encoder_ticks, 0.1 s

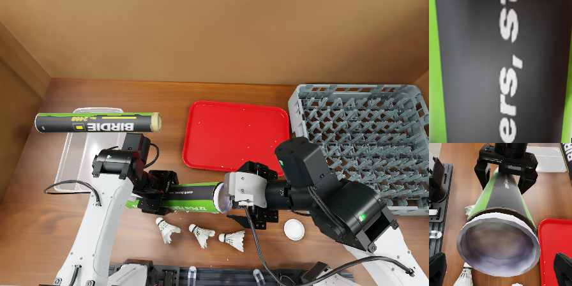R joints 38 77 95 -70 -30 -43, 188 9 360, 10 73 -68, 99 -3 11, 81. L joints -1 81 72 -85 27 -81, 210 166 200, -9 -46 -88, 99 -16 -1, 67. Camera 75 54 891, 41 0 -91, 3 -100 1
2480,2919,3130,1251,1708,1564,81,2041,2970,2864,1076,2357,1130,67

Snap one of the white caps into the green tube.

2480,2913,3130,1250,1707,1564,82,2041,2970,2864,1076,2357,1130,26
